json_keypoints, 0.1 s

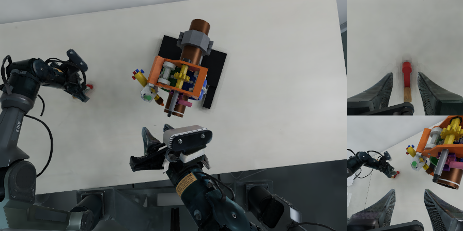R 271 26 298, 61 46 -64, 7 -84 -54, 50. L 442 319 52, 5 -6 -100, -77 -64 0, 44. Camera 296 -17 696, 2 1 -100, -5 -100 -1
{"right": {"points": [197.0, -30.0, 375.0, 268.5, 54.8, 317.4, 273.1, -3.6, 279.4]}, "left": {"points": [435.3, 325.9, 171.5, 416.9, 298.5, 51.7, 466.3, 339.7, 52.0]}}

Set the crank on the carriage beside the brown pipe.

{"right": {"points": [196.7, -30.0, 374.7, 268.2, 55.0, 317.3, 272.9, -3.6, 279.1]}, "left": {"points": [435.6, 319.6, 158.8, 418.1, 292.5, 38.8, 467.7, 334.0, 39.6]}}
